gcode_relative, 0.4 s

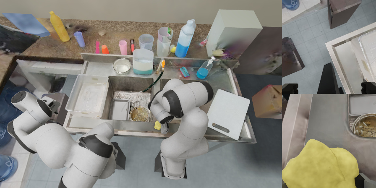R 223 -156 25, -18 27 -95, 98 6 -17, 55. L 118 547 313, 0 0 -100, 93 -37 0, 78. Camera -178 -27 1195, 50 3 -87, 6 -100 0

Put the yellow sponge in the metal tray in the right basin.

T1 G91 G1 X4.6 Y2.3 Z16.0 A-1.8 B4.4 C0.0 S52.8
